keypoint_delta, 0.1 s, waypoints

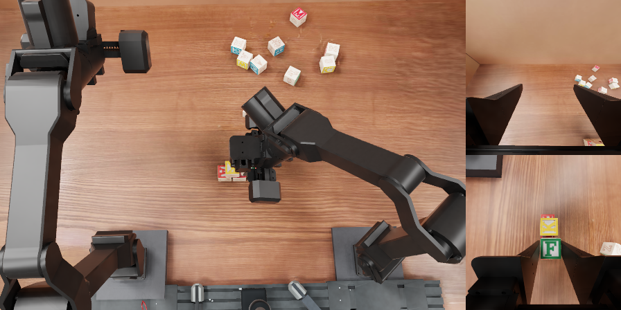R 25 826 247, -42 91 -1, -3 -1 100, 30. L -226 579 395, 0 65 76, 100 0 0, 86. Camera 894, -1 95 31, 100 1 0

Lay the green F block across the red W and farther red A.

R498510502501499501501500492 L500500500
